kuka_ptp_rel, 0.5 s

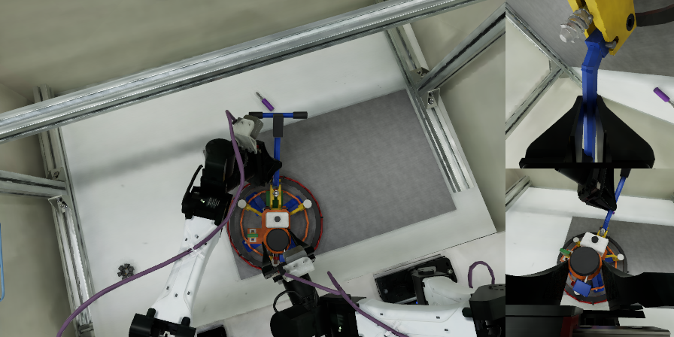R joints 81 92 52 -4 68 42, 203 18 147, 96 12 -26, 12 -99 2, 63. L joints -30 110 78 -4 34 -20, 381 -28 154, 32 -82 -47, 59 56 -58, 14. Camera 233 70 956, 18 -5 -98, -28 -96 0

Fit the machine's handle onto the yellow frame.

R: GRIP(22.7)
L: PTP_REL {A1 0.07, A2 -0.20, A3 -0.26, A4 0.13, A5 -0.14, A6 -0.06}
L: GRIP(0.0)
